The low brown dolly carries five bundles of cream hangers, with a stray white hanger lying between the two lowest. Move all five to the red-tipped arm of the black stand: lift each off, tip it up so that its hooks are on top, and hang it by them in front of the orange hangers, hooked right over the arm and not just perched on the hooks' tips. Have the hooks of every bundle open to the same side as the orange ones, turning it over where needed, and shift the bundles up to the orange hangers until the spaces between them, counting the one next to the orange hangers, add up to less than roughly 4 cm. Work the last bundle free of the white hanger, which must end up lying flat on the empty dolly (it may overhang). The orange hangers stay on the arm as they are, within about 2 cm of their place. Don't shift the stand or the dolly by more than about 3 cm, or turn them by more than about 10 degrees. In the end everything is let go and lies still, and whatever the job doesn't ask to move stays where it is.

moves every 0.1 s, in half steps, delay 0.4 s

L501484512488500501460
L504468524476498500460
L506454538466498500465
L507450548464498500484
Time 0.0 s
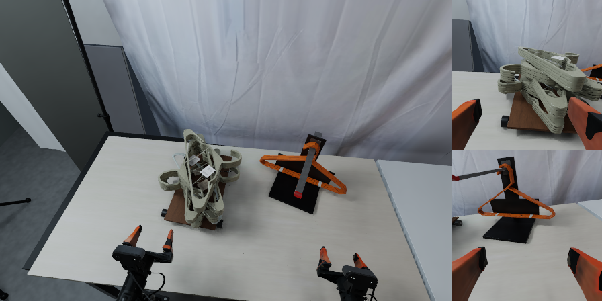C549 R594691312512524596598513484100 L448686325517509598598492483100

L512458557460496501495
L514464565460494501500
L519468571458492501500
L525472577458490503500
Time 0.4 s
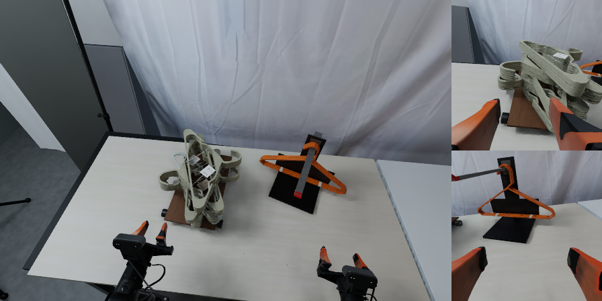C549 R594691312512524596598513484100 L449680330516525595599490486051

L517482553472492502500
L519488553474492502500
L528488560470490504500
L527490550474492504500
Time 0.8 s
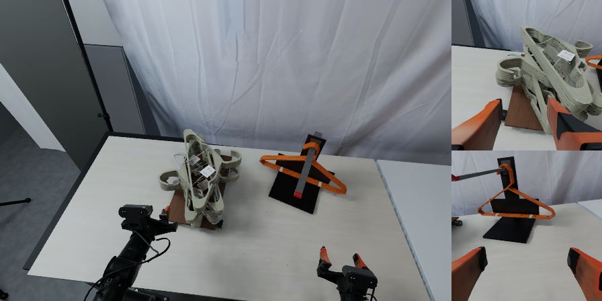C549 R594691312512524596598513484100 L451674341513548587599487493051

L531494552474490504500
L536500558470488506500
L533496550476490504500
L535506548476488506500
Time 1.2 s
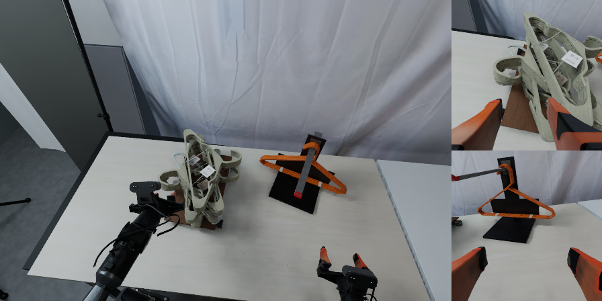C549 R594691312512524596598513484100 L455672351508561579599488500051

L537508544476488506500
L537510544478488505500
L524508529484492505500
L519508523486492505500
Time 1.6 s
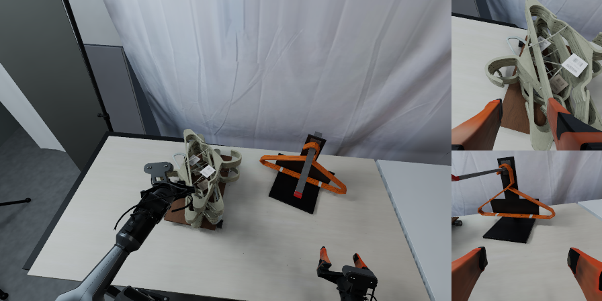C549 R594691312512524596598513484100 L461672359502573569599491507051

L519508521488492505500
L519510521488494505500
L517510517490496505500
L515508513492496505500
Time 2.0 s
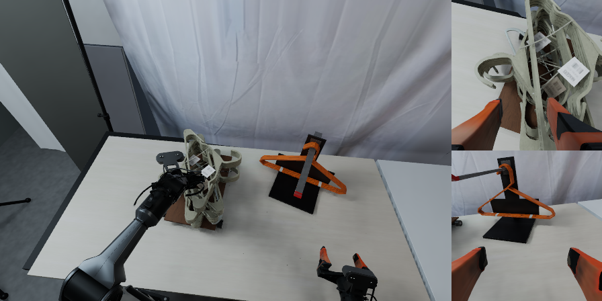C549 R594691312512524596598513484100 L466674365496580560599494514051

L515506513492496503500
L515506513494496502500
L515506513494496502500
L513506509494498502500
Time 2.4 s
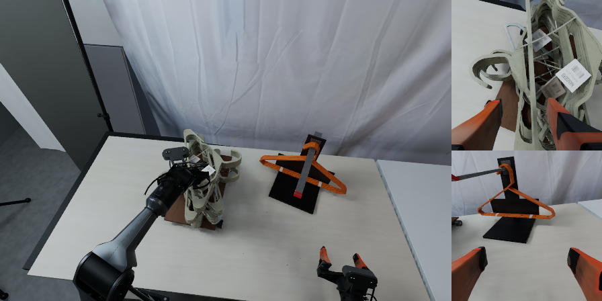C549 R594691312512524596598513484100 L468675368493583555598497518051

L508502505
L506500502
L506500500
L506500500
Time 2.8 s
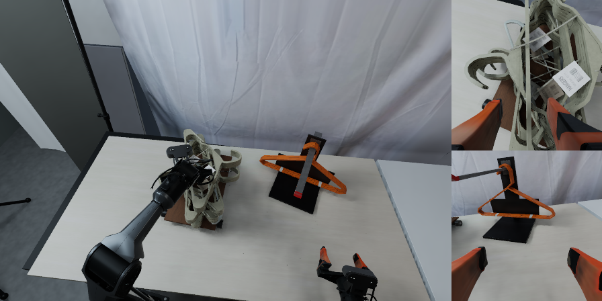C549 R594691312512524596598513484100 L470676370491585552598498520051

L506500500
L506500500
L504500500
hold
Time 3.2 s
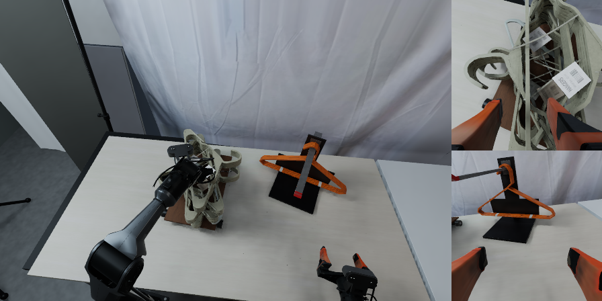C549 R594691312512524596598513484100 L470676370490585552598499520051

hold
hold
L499524510498500498500
L497542516496500498500
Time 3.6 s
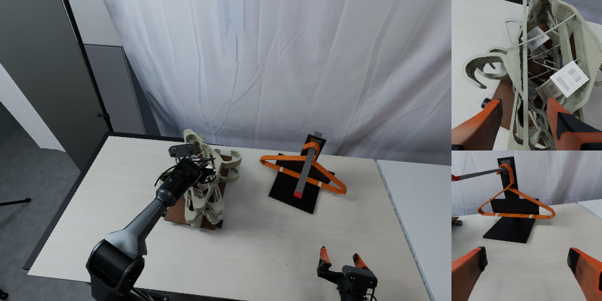C549 R594691312512524596598513484100 L471676370490585551598499520051

L497554520494500496500
L497544514
L497536512
L499532512498500498500
L497532512
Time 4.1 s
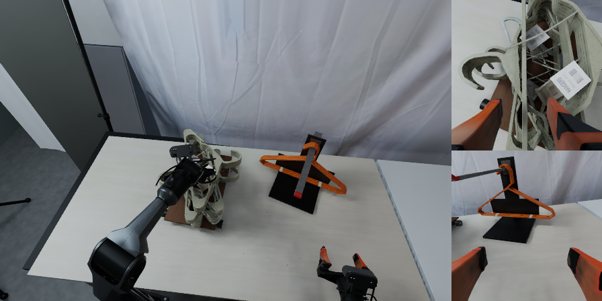C549 R594691312512524596598513484100 L471681372491586550598499520051

L497532510496500498500
L497528508
L498520504
L498520504
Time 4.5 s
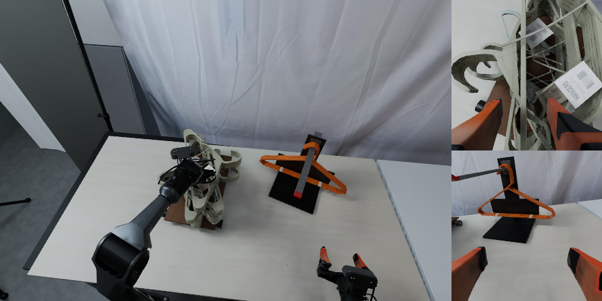C549 R594691312512524596598513484100 L471685374491587548598499520051

L496522504
L496524506498502498500
L496520504
L496514502
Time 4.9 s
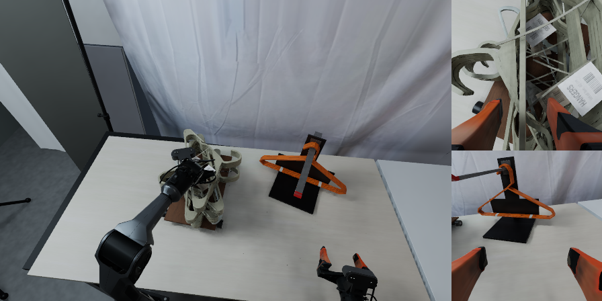C549 R594691312512524596598513484100 L471688375491588547598499521051

L498510500
L498508500
L498508500
L498508500
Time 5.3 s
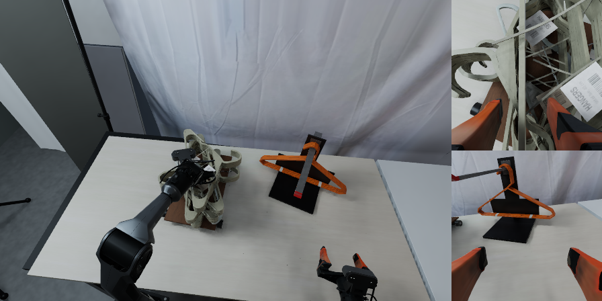C549 R594691312512524596598513484100 L471690376492588547598498520051

L498504500
hold
hold
hold
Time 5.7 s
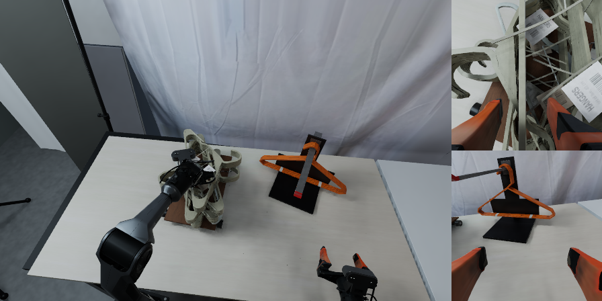C549 R594691312512524596598513484100 L470691376492588547598498520051

R497472512501500510460 L500500500500500500460
R493446522501500520460 L500500500500500500460
R490418533504500528460 L500500500500500500465
R492432527505500520478 L500500500500500500483
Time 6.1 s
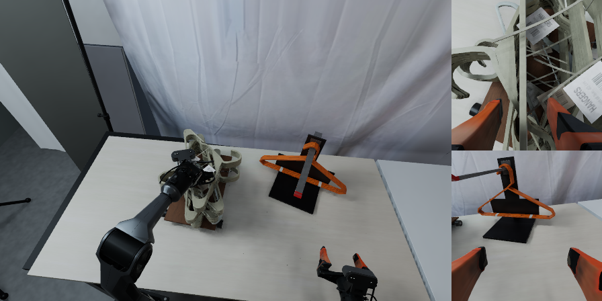C549 R594691312512524596598513484100 L470691376492588547598498520051

R490436533508500524492 L500490500
R488436539508500530500 L500482500
R488436539508500530500 L500478500
R487432545512500533500 L500456500
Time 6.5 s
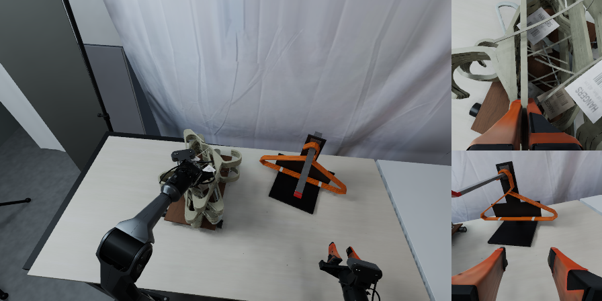C549 R593683316511525596596524483045 L470691376492588546598498520005

R485430553513500539500 L502434500
R484430557515500545500 L515414509510502493497
R486430559517502547500 L525398520519506487497
R486434559517502547500 L546398537531514478497
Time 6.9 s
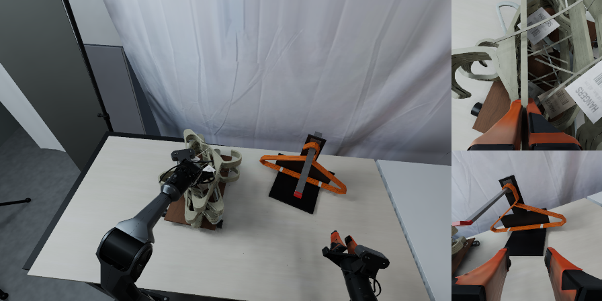C549 R592675321507524597591539483045 L470690375492589545598499520004

R486436559517502547500 L561402544536518472497
R485440555517502545500 L571408552540520469497
R487444551515502541500 L578408555544520467497
R490458537512502529500 L561418546536516474497
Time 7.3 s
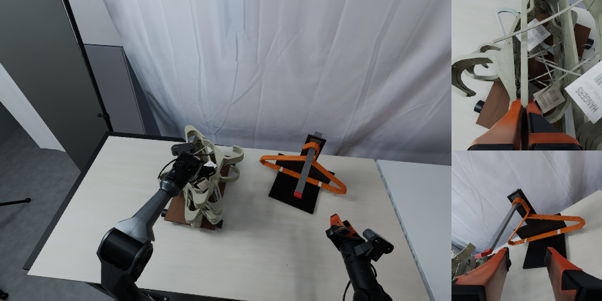C549 R589665331503519598577562486045 L473681377496588547598495517004

R490462537512502529500 L563420546538516473497
R487460541512502531500 L569420548538518472497
R488464535510502527500 L561428542535514476497
R488460537510504529500 L567426544537516476497
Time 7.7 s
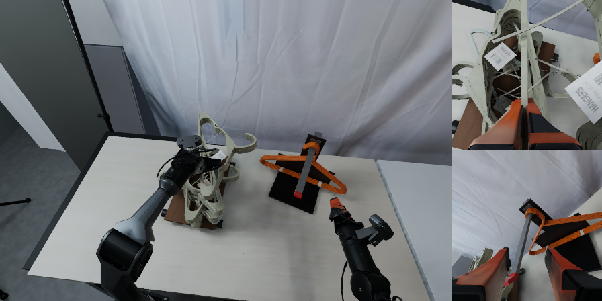C549 R588657338501512599560579490045 L483675383513580558598480505004

R487458541510504531500 L573422547540516473497
R490464535510504525500 L565422542539514475497
R488460537510506529500 L571416542542514473497
R485456541512506533500 L577414541544516471497
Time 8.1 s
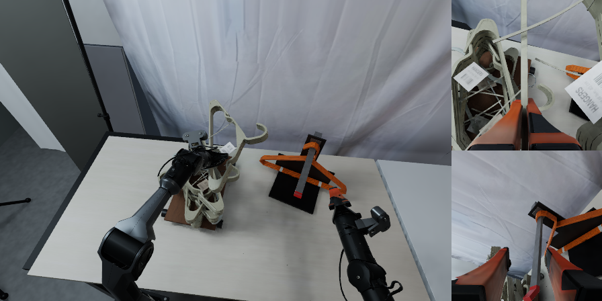C549 R586653344500508600546588493045 L491671389525571565595471495004

R488464533510504525500 L562422532539512475497
R488464535510506529500 L564428530541510477497
R483460543510504535500 L566432532545508475497
R477452550513506543500 L570440532550506475497
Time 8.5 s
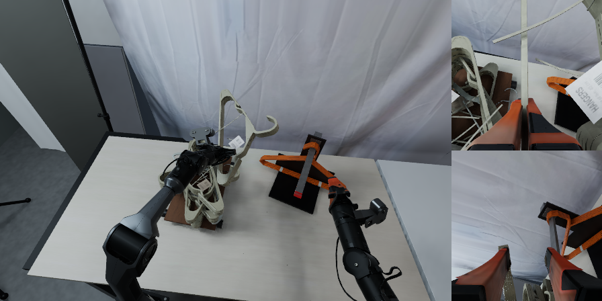C549 R584647350502503600528596497045 L501667395538558572591462483004

R475450550513506545500 L570446528552502475497
R473454548511508545500 L565450520555496476497
R473458548511508547500 L561452512555492476497
R469462548509508548500 L553452509553484479497
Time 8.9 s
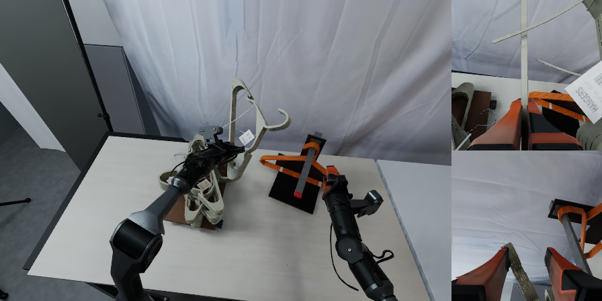C549 R581642357505499600510600500045 L511665400547541578586458471005

R467466548509508548500 L546452505553480479497
R465468548509510546500 L544450501551476481497
R463472546509510546500 L540452497551474483497
R461476547509510546500 L540454497549474485497
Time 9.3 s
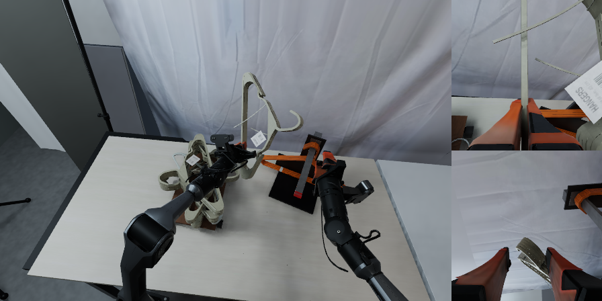C549 R577636364509496599486599506045 L521667403549522584583458463005

R459480549509510548500 L540450497549476485497
R457486549507510546500 L540444497549480487497
R461490545507510540500 L536442496545484489497
R468494536504508532500 L528442494539488489497
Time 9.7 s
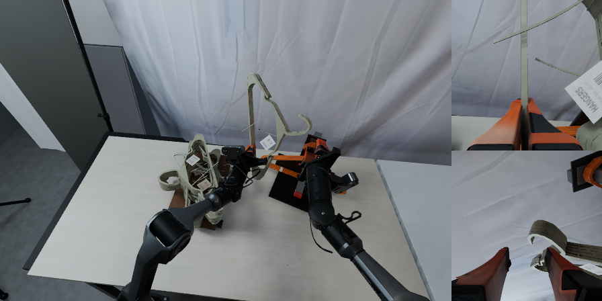C549 R570632373517494598459590513045 L531672404538499592586463464005

R474498530504506524500 L521442491533490490497
R476500526503504520500 L515442491529492490497
R477500521503504516500 L513440489525494490497
R479500517503502514500 L511440489523496490497
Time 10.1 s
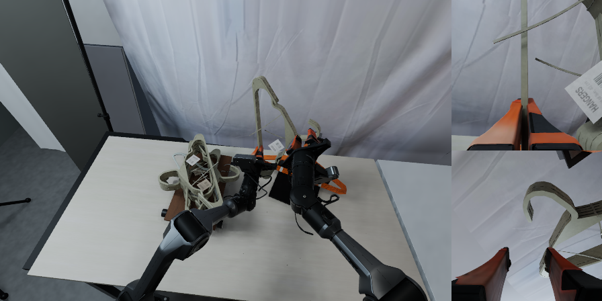C549 R564630381525496597440578519045 L538674404531482593589470465005

R483500515503502510500 L511440489521498491497
R483500515503502510500 L511442487521498491497
R483500515501502510500 L511442487521498491497
R483500515501502510500 L513442487521498491497
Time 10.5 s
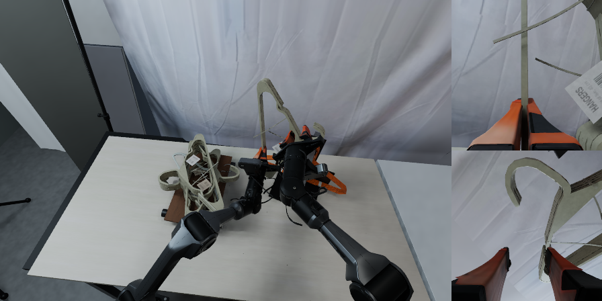C549 R561631385528497596433571522045 L541675405528474593590473465005

R487498509500500506500 L509440485519500491497
R490498505 L505438486517500491497
R492496503 L503436486515500491497
R492496503 L503436486515500491497
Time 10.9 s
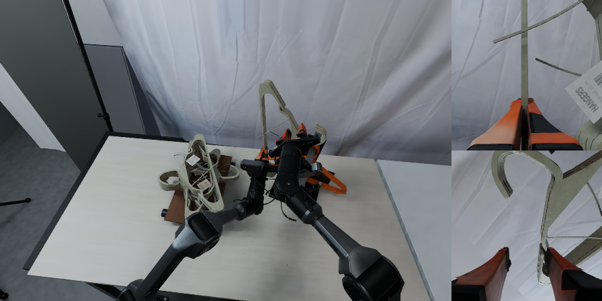C549 R559632387530499595430567523045 L543676405527471592590475466005

R492496503 L503436486515502491497
R492496503 L503438486515502489497
R494498500 L501446488513502491497
R496498500 L499458490510500493497
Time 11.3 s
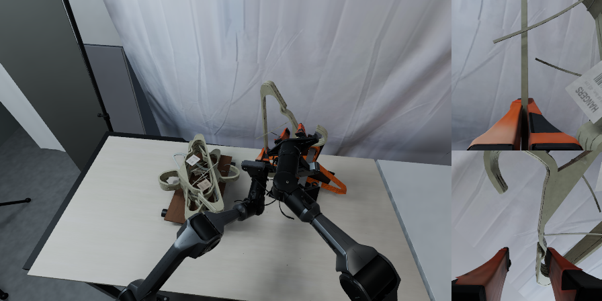C549 R559632388530499595429566523045 L543676405526470592591476466005

L500474494504500496497
L500488498
hold
L498504502
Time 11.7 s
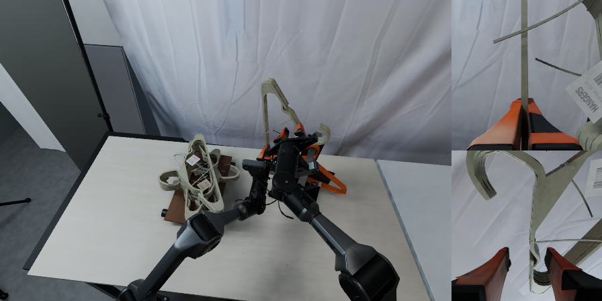C549 R558632388530499595429566523045 L544670403526464590590475464005

L500504502
L500504502
L500504502
L500504502
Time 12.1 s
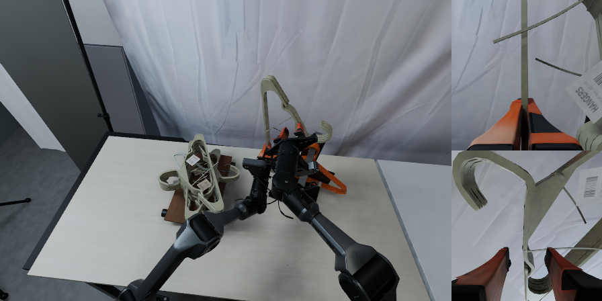C549 R558632388530499595429566523045 L544668403525462589590475464005

L500504502
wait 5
R506494524
R509492542502502500500
R511492549
R512498535
R510498531
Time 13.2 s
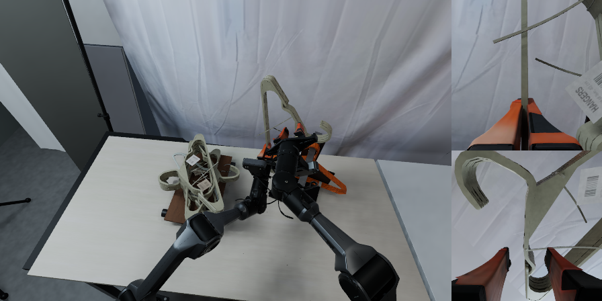C549 R558631389530498595429566523045 L544668403525463589590474464005

R510496527
R510496527
R510500525
R508500524500500502500
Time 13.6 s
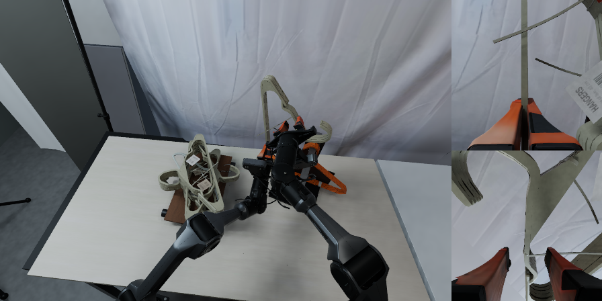C549 R559630395531497595430567525045 L544668403525463589590474464005

R507500516
R507500514
R507498516
R507498520
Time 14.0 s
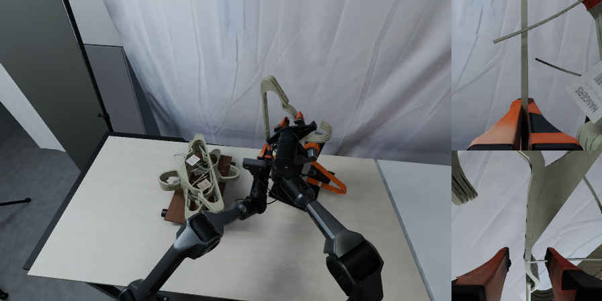C549 R560629399531497595430567525045 L544668403525463589590474464005

R507500514
R506502508
R504502504
R504500504
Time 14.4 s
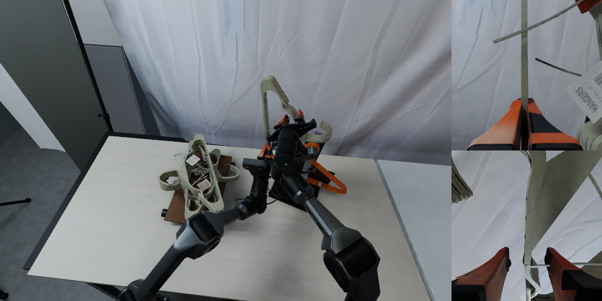C549 R560629401531497595430566526045 L544668403525463589590474464005

R504500504
R504500504
hold
hold
hold
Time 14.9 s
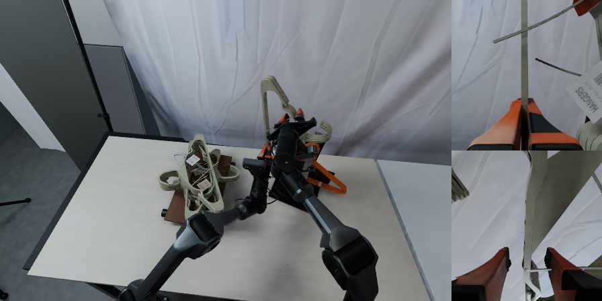C549 R560629402531497595429566525045 L544668403525463589590474464005

hold
R500500500500500500460
R500500500500500500460
R500500500500500500471
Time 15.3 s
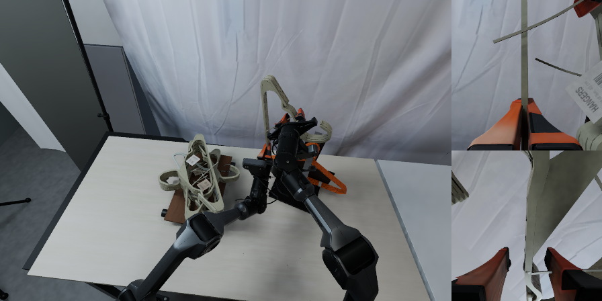C549 R561629403531498595429566525045 L544668403525463589590474464005

R500500500500500500491
hold
hold
hold
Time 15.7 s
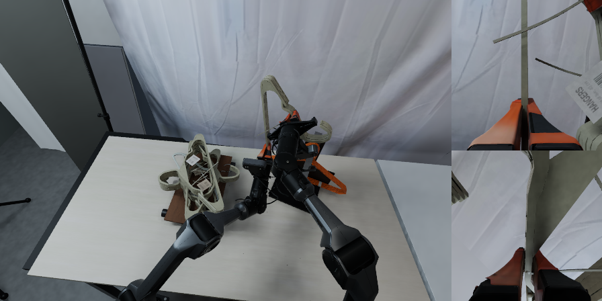C549 R561629403531497595429566525005 L544668403525463589590474464004

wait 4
L500500500500500500540
L500500500500500500540
L500504500500502500535
R502488494 L502520502496502502516
R501484492 L504526504496502504500
R503484492 L506524502496500504500
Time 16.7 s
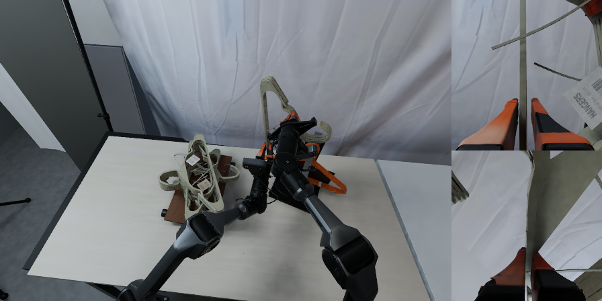C549 R561631404531499595429566524004 L543665403524461589589473464034

R502486494 L504524502496500504500
R502486494 L504522502496500504500
R502488496 L500518500
R502492496 L500510498
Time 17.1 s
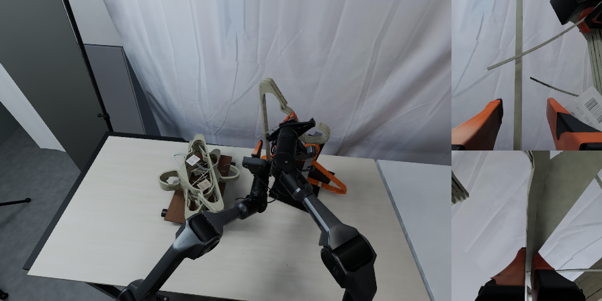C549 R560632404531500595429567524004 L543664403524460588589473463050

R500494498 L486504471498500502500
L474496444498502500500
L476486445
L462470446496502496500
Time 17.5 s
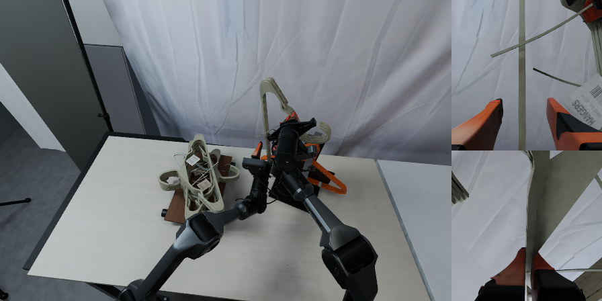C549 R561631403531499595429566524004 L544667403525462589589474464050

L447464447488504499500
L453468461490504499500
L445476479482504499500
L432488494474506502500
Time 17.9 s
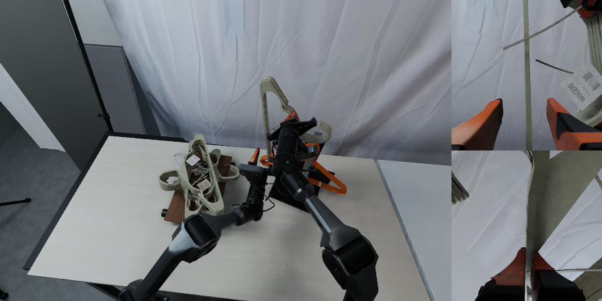C549 R561630403531498595429566524004 L540669395527466590590475464050

L428494501472508504500
R489502487498498498497 L421498511472506504500
R478506471496496496497 L421504517474508504500
R473508462496496496497 L421510519472508506500
